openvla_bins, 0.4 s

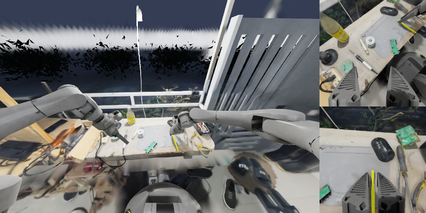R 118 244 794, -8 51 86, 98 -9 15, 32. L -267 221 636, 20 67 71, 76 35 -54, 119. Base. Camera 666, 0 -84 -54

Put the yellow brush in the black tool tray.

128 133 128 127 129 126 0 128 128 128 128 128 128 253 128 128 128
